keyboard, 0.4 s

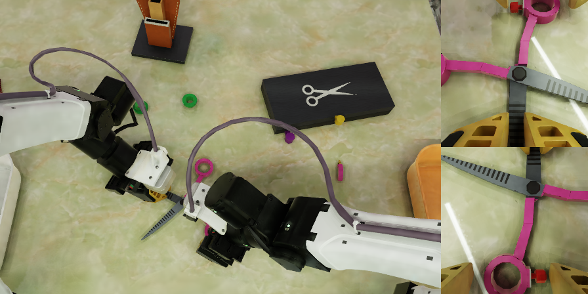R 15 684 163, -45 87 22, 43 -1 90, 60. L -82 692 231, 64 71 -30, -43 0 -90, 12. Camera 707, 3 91 42, 100 -4 0

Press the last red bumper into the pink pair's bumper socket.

R> a1 r1 x10 L> x12
